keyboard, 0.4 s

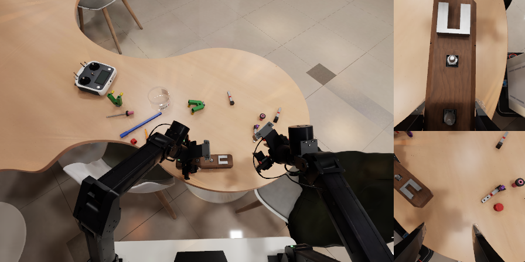R 218 707 307, -39 79 48, 78 0 62, 54. L -3 817 306, 53 85 3, 2 3 -100, 52. Camera 877, -1 88 48, 100 1 0

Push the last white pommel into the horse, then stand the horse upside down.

L> x11
